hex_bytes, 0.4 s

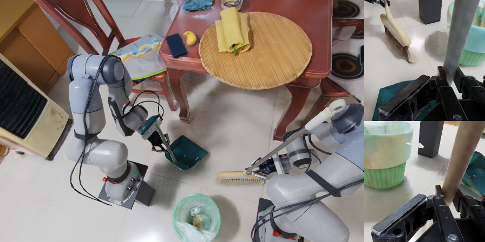R 187 1270 379, -95 29 -10, -14 -13 98, 19. L -250 1188 490, 66 52 -55, -64 0 -77, 19. Camera 1498, -13 86 50, 99 15 0

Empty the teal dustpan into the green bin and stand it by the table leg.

7BF96C7D073D7E583AFFB800800800800800800FFF
